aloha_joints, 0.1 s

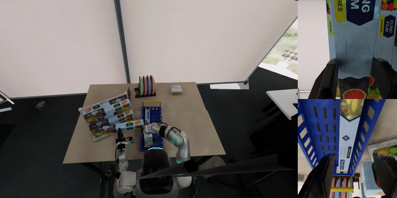R joints -144 -27 117 12 17 -25 51, 298 36 170, 35 2 -94, -6 100 0, 48. L joints -2 21 3 -44 81 19 -31, 306 220 169, 98 18 -2, -2 0 -100, 39. Camera -87 48 1020, 62 -3 -79, -3 -100 2
[-0.028, 0.367, 0.051, -0.766, 1.420, 0.339, -0.539, 0.48, -2.514, -0.463, 2.043, 0.218, 0.290, -0.433, 0.896, 0.58]

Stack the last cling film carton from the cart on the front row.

[-0.176, 0.331, 0.040, -0.691, 1.574, 0.420, -0.652, 0.33, -2.408, -0.386, 2.080, 0.348, 0.244, -0.407, 0.872, 0.59]
